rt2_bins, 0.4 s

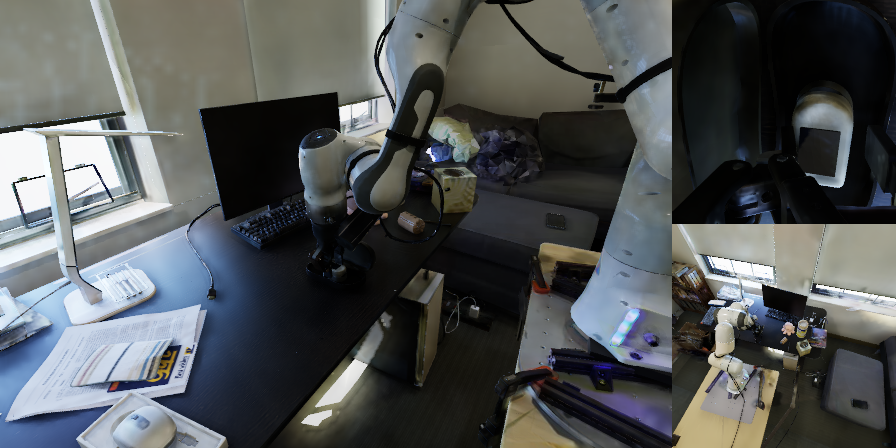R 556 36 40, 9 -21 -97, 5 98 -21, 44. Camera 154 625 504, 50 -75 -44, -85 -53 -5

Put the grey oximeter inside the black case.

0 128 128 130 128 128 128 127
